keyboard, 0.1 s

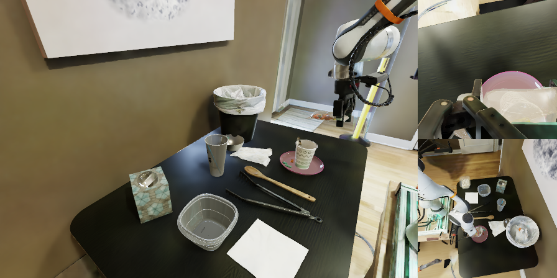R 511 327 714, 11 98 -17, -77 -2 -63, 72. Camera 566, -1 47 88, 100 3 0

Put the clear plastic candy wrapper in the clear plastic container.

> a7 r1 s4 x22
